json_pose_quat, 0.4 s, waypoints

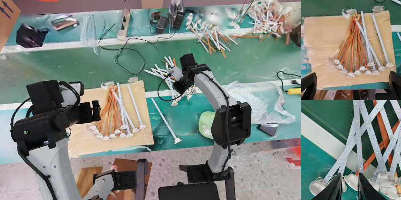R 440 -132 80, 22 18 -96, 62 -78 -1, 23. L 269 272 307, 48 0 -88, 1 -100 1, 98. Camera 72 43 829, 38 -2 -93, -8 -100 -1
{"right": {"position": [0.440, -0.132, 0.080], "rotation": [0.050, -0.935, -0.324, -0.134], "gripper": 0.023}, "left": {"position": [0.269, 0.272, 0.307], "rotation": [0.004, 0.969, 0.008, 0.245], "gripper": 0.098}}

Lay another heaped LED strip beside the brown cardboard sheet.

{"right": {"position": [0.464, -0.135, 0.051], "rotation": [0.064, -0.921, -0.355, -0.149], "gripper": 0.024}}
